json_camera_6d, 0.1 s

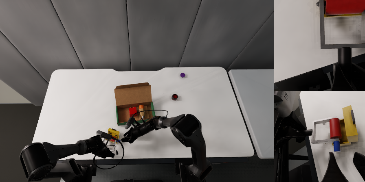R -71 271 952, -79 46 42, 25 -37 89, 37. L -185 345 910, -3 49 87, 94 31 -14, 18. Camera 1025, 1 -49 -87
{"right": {"position": [-0.071, 0.271, 0.952], "rotation": [-0.562, -0.808, -0.176, 0.255, -0.372, 0.893], "gripper": 0.037}, "left": {"position": [-0.185, 0.345, 0.910], "rotation": [0.339, -0.815, 0.470, 0.940, 0.309, -0.143], "gripper": 0.018}}

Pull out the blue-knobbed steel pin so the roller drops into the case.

{"right": {"position": [-0.070, 0.271, 0.952], "rotation": [-0.562, -0.809, -0.175, 0.256, -0.371, 0.893], "gripper": 0.037}, "left": {"position": [-0.184, 0.343, 0.911], "rotation": [0.328, -0.827, 0.457, 0.945, 0.292, -0.149], "gripper": 0.003}}
